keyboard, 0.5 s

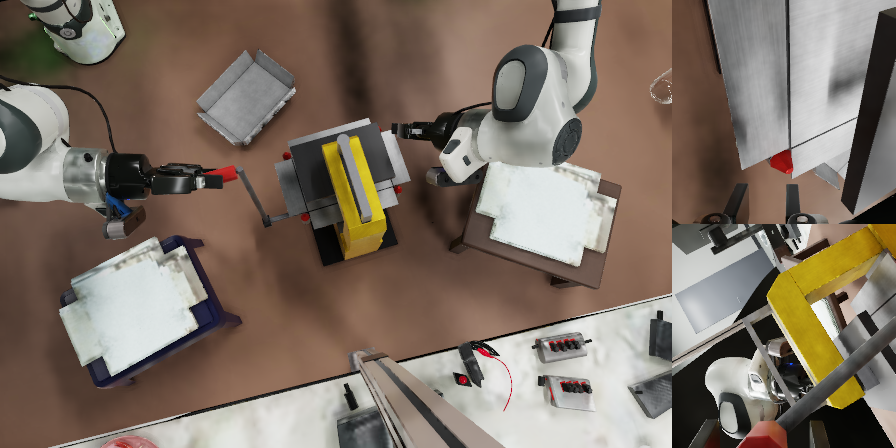R -199 711 230, 99 15 3, -15 86 48, 51. L 135 857 384, -58 72 38, -81 -53 -24, 24. Camera 1078, 0 98 21, 100 0 0

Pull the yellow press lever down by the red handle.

L> x1
